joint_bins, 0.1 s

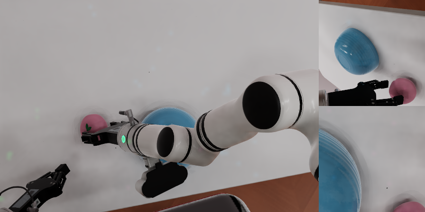R joints 88 122 -14 61 20 -20 -209, 310 127 56, 31 46 -83, -23 89 40, 61. L joints -42 -92 67 -80 70 92 144, 235 206 124, 57 -63 -53, 19 73 -66, 0. Camera 109 36 1068, 22 -4 -97, -18 -98 0

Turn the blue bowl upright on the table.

126 116 131 149 122 119 129 255 128 128 128 128 128 128 128 0
